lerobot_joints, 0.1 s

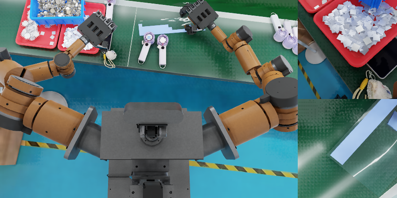R joints 141 -64 -120 -35 -6 -31 43, 657 -224 18, 14 24 -96, -98 -8 -17, 61, tips -96 -73 150, -111 -134 153, -87 -153 152, -37 -90 43, -19 -109 35. L joints -105 -43 -46 114 -138 32 -72, 495 240 116, 7 8 -99, 99 -8 7, 63, tips -95 71 152, -112 136 153, -88 155 151, -37 90 42, -19 109 35. Camera -154 20 1358, 23 -1 -97, 0 -100 1
{"right_j1.pos": 141.1, "right_j2.pos": -63.9, "right_j3.pos": -120.5, "right_j4.pos": -34.5, "right_j5.pos": -5.6, "right_j6.pos": -30.7, "right_j7.pos": 42.8, "right_grip.pos": 41, "right_thumb_x.pos": -96.4, "right_thumb_y.pos": -72.8, "right_thumb_z.pos": 149.9, "right_index_x.pos": -111.2, "right_index_y.pos": -134.4, "right_index_z.pos": 153.5, "right_middle_x.pos": -87.0, "right_middle_y.pos": -153.1, "right_middle_z.pos": 151.8, "right_ring_x.pos": -37.1, "right_ring_y.pos": -90.3, "right_ring_z.pos": 42.8, "right_little_x.pos": -18.7, "right_little_y.pos": -109.0, "right_little_z.pos": 35.0, "left_j1.pos": -104.6, "left_j2.pos": -43.5, "left_j3.pos": -46.2, "left_j4.pos": 114.4, "left_j5.pos": -137.6, "left_j6.pos": 32.4, "left_j7.pos": -71.6, "left_grip.pos": 42, "left_thumb_x.pos": -94.9, "left_thumb_y.pos": 71.0, "left_thumb_z.pos": 151.6, "left_index_x.pos": -112.1, "left_index_y.pos": 136.4, "left_index_z.pos": 153.4, "left_middle_x.pos": -87.8, "left_middle_y.pos": 154.8, "left_middle_z.pos": 151.3, "left_ring_x.pos": -36.8, "left_ring_y.pos": 90.4, "left_ring_z.pos": 42.4, "left_little_x.pos": -18.6, "left_little_y.pos": 109.2, "left_little_z.pos": 34.6}

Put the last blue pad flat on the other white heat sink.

{"right_j1.pos": 140.8, "right_j2.pos": -62.5, "right_j3.pos": -120.8, "right_j4.pos": -34.3, "right_j5.pos": -5.6, "right_j6.pos": -31.8, "right_j7.pos": 43.7, "right_grip.pos": 40, "right_thumb_x.pos": -96.2, "right_thumb_y.pos": -72.8, "right_thumb_z.pos": 149.9, "right_index_x.pos": -111.3, "right_index_y.pos": -134.5, "right_index_z.pos": 153.5, "right_middle_x.pos": -87.5, "right_middle_y.pos": -153.7, "right_middle_z.pos": 151.8, "right_ring_x.pos": -37.6, "right_ring_y.pos": -90.7, "right_ring_z.pos": 42.3, "right_little_x.pos": -18.8, "right_little_y.pos": -109.1, "right_little_z.pos": 35.2, "left_j1.pos": -104.6, "left_j2.pos": -43.5, "left_j3.pos": -46.2, "left_j4.pos": 114.4, "left_j5.pos": -137.6, "left_j6.pos": 32.4, "left_j7.pos": -71.6, "left_grip.pos": 41, "left_thumb_x.pos": -94.4, "left_thumb_y.pos": 71.6, "left_thumb_z.pos": 151.1, "left_index_x.pos": -112.4, "left_index_y.pos": 136.8, "left_index_z.pos": 153.4, "left_middle_x.pos": -88.0, "left_middle_y.pos": 155.1, "left_middle_z.pos": 151.2, "left_ring_x.pos": -37.1, "left_ring_y.pos": 90.7, "left_ring_z.pos": 42.3, "left_little_x.pos": -18.7, "left_little_y.pos": 109.4, "left_little_z.pos": 34.6}
